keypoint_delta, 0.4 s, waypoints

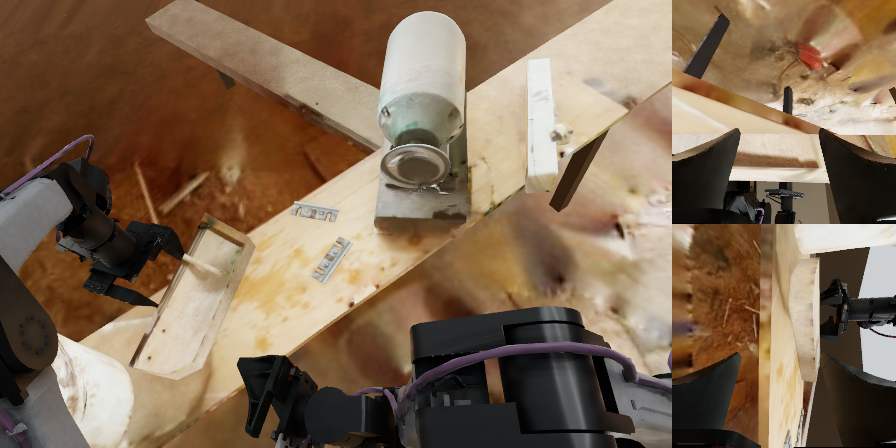R -214 652 130, -95 25 18, -20 -95 25, 86. L -390 658 300, 11 99 -7, 36 3 93, 85. Camera 670, -13 85 51, 99 15 0

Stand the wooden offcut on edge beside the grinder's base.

R499500498499502496498494500 L551485468524499486457504515
